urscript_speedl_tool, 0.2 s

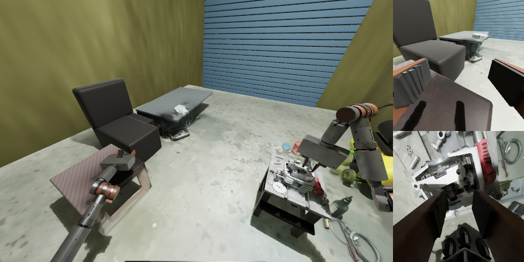R 539 500 426, 4 100 4, 65 0 -76, 30. L -427 585 606, 0 22 98, 100 0 0, 72. Base. Camera 638, 0 57 82, 100 0 0

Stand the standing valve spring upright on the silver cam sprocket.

speedl(in_tool([-0.067, 0.263, 0.014, 0.05, -0.18, -1.09]), a=5) # right
rq_move(146) # right
speedl(in_tool([0.000, 0.000, 0.000, 0.00, 0.00, 0.00]), a=5) # left
rq_move(0) # left
set_base([0.000, 0.000, 0.00])
